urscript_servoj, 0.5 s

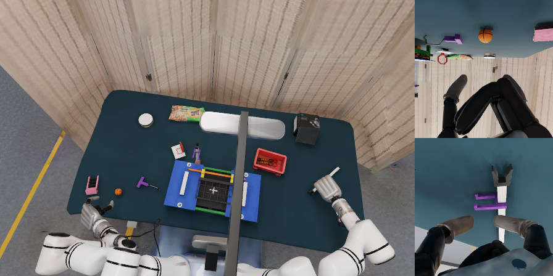R joints 32 -73 -18 -53 -87 63 -13, 400 -499 63, 26 -38 -89, 80 60 -2, 24, tips 14 95 118, 4 120 150, -8 77 94, -25 82 78, -43 75 77. L joints -7 -84 -8 -120 22 111 -7, 239 467 111, 90 -19 -38, 19 98 -4, 58, tips 23 87 128, 44 136 145, 34 76 79, 51 74 70, 61 80 51. Camera 14 26 1205, 46 3 -89, 10 -99 2
servoj([0.5567, -1.2693, -0.3174, -0.9321, -1.5152, 1.1075, -0.2256]) # right
rq_move(196) # right
set_thumb([0.014, 0.095, 0.118]) # right
set_index([0.004, 0.120, 0.150]) # right
set_middle([-0.008, 0.077, 0.094]) # right
set_ring([-0.025, 0.082, 0.078]) # right
set_little([-0.043, 0.075, 0.077]) # right
servoj([-0.1239, -1.4706, -0.1482, -2.0906, 0.3925, 1.9428, -0.1161]) # left
rq_move(108) # left
set_thumb([0.023, 0.087, 0.128]) # left
set_index([0.044, 0.136, 0.145]) # left
set_middle([0.034, 0.076, 0.079]) # left
set_ring([0.051, 0.074, 0.070]) # left
set_little([0.061, 0.080, 0.051]) # left

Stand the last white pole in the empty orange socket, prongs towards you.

servoj([0.5161, -1.3728, -0.2899, -0.8694, -1.5069, 1.1853, -0.4179]) # right
rq_move(194) # right
servoj([-0.0575, -1.5088, -0.2727, -1.9994, 0.2369, 1.9592, -0.1411]) # left
rq_move(89) # left
set_thumb([0.023, 0.088, 0.127]) # left
